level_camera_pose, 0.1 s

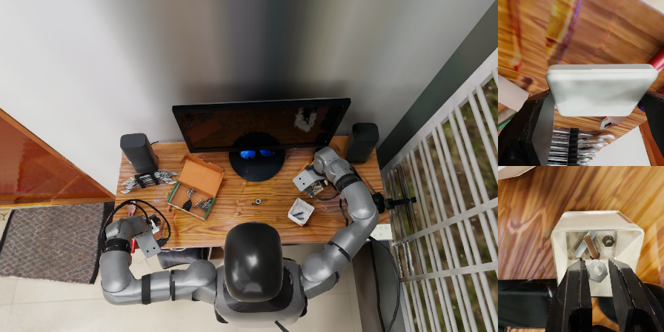R 200 1027 374, -1 100 -1, -54 1 84, 16. L -343 1031 222, -10 97 21, -89 1 -46, 64. Camera 1092, -2 92 39, 100 2 0
R550757343499600499446501584016 L414758306490597521411501454064

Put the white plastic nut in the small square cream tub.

R551762344500600499446501584000 L414758306490597521411501454023
